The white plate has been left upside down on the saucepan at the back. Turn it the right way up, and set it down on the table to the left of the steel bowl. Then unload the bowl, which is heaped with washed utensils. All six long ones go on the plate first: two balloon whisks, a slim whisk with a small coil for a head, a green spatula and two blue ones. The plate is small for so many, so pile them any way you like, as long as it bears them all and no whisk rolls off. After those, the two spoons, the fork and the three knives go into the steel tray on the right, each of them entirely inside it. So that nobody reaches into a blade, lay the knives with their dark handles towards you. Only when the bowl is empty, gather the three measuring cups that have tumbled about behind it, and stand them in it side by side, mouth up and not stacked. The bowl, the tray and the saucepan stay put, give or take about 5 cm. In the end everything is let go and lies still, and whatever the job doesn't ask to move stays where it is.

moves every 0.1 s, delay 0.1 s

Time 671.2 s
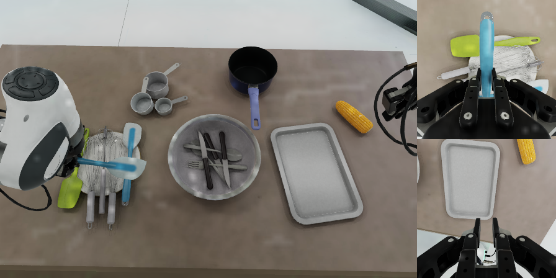C563 R598624322500600499598500521020e606556203 L411667311474597502506500600019e417562197

L494514493499489496490
L509503499500496496490
L515497502500499496490
L516496503500500496490
L516496503500500496490
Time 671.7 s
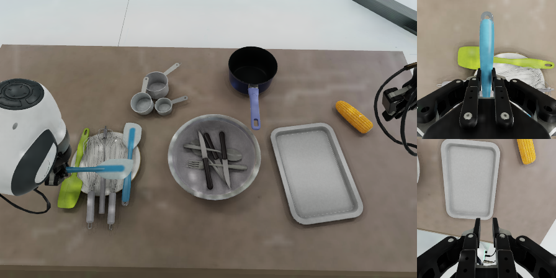C563 R598624322500600499598500521020e606556203 L406671309475597499495500600019e418563198

L514496503500501497490
L509496503
L505497501
L501498499
L499499498
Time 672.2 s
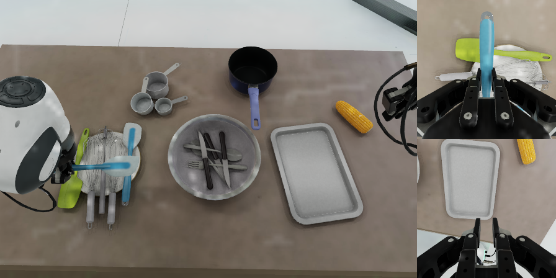C563 R598624322500600499598500521020e606556203 L410670310477597500495499600019e418563198

L498500498
L498500498
L498500499
hold
hold
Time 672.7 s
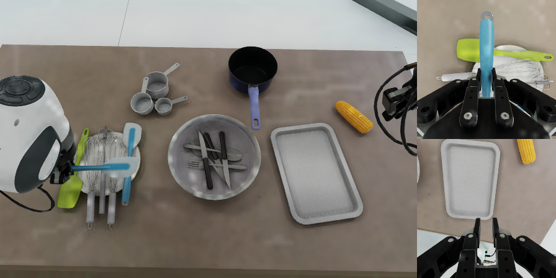C563 R598624322500600499598500521020e606556203 L409670310477597499496500600019e419563199

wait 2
R479509498 L500517500
R458519495500501500500 L500535500
R438527494 L500543500
R429532493501503500500 L501547502
R427533493501503500506 L502541503
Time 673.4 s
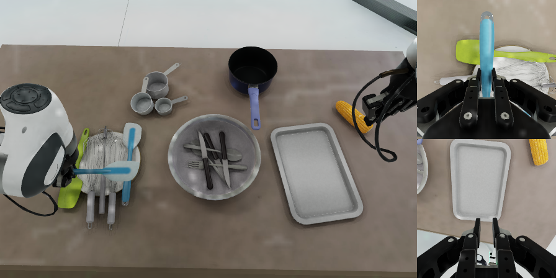C563 R584630320500600499598500522020e605556204 L408678309476597499498501600019e419562201

R430533494501503500506 L503534504
R431533495501503500507 L503528504
R431532495501503500500 L503525504
R430532495500503500500 L502520504
R430532495500503500500 L501515504
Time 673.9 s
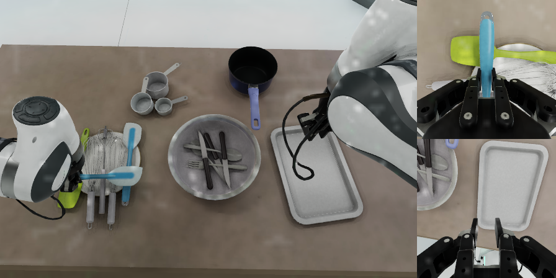C563 R558643318500600500598500520027e600556208 L409685308478598498497502600019e418561206

R429532496500503500500 L501512504501499501514
R428532497500503500500 L500510505501499501514
R427532497500503500505 L500486505502499502514
R426530498500503501505 L500462505502499502506
R425530499500503501506 L498440508501507494500
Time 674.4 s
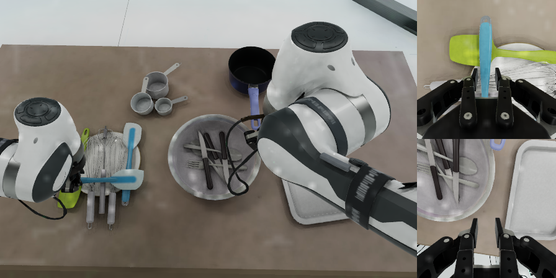C563 R532655315500600500598500519033e594557218 L409684309478598498496501600033e417561205

R424529500500503500500 L496423508500516486500
R429532501 L496423508500524481500
R435536502 L497430506499529479500
R451540506 L499443505499536485500
R464542508 L501453505498542491500
